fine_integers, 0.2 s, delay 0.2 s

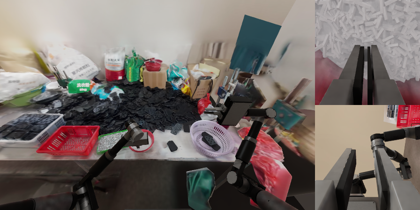R 520 -247 390, 6 100 0, 0 0 -100, 14. L 521 135 62, 17 1 -99, 10 -100 0, 2. Base. Camera 142 1 716, 80 0 -61, 0 -100 0
52035,-24709,39027,-15724,517,-503,1381,52100,13509,6214,-31210,-1542,-2713,220,0,0,0

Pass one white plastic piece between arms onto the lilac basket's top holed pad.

52028,-24686,39019,-15729,504,-507,1192,51846,13374,8174,-31235,-1604,-2627,0,0,0,-5
